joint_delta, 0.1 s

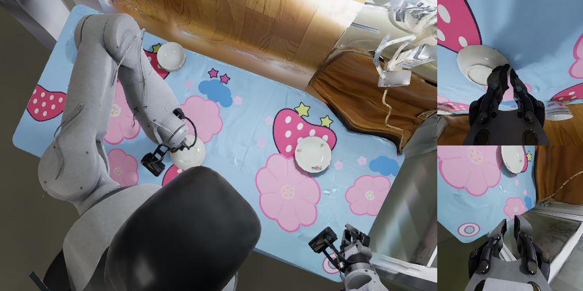R joints 17 -2 -38 -116 -79 -22 5, 391 -280 174, 50 45 -74, 82 5 57, 15. L joints -10 -51 65 -117 112 -33 -12, 208 253 17, 0 0 -100, -13 99 0, 0. Camera 149 -18 1470, 10 11 -99, 74 -67 0

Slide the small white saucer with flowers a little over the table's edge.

R500500500500500500500501 L526465455507457474479500
